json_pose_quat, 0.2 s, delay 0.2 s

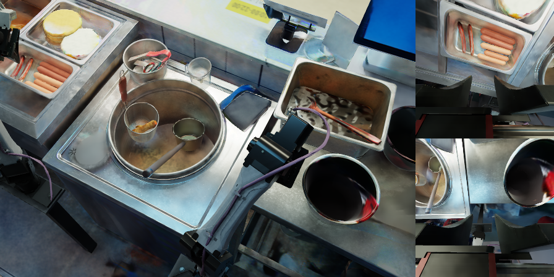R 275 -388 323, 49 -1 -87, -2 -100 0, 56. L 302 593 220, 41 12 -90, 29 -96 0, 56. Camera -178 -437 1218, 45 24 -86, 47 -88 0
{"right": {"position": [0.275, -0.388, 0.323], "rotation": [0.003, 0.967, -0.008, 0.254], "gripper": 0.056}, "left": {"position": [0.302, 0.593, 0.220], "rotation": [0.033, -0.966, -0.142, -0.216], "gripper": 0.056}}

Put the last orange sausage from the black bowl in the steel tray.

{"right": {"gripper": 0.057}, "left": {"position": [0.303, 0.591, 0.225], "rotation": [0.030, -0.964, -0.129, -0.230]}}
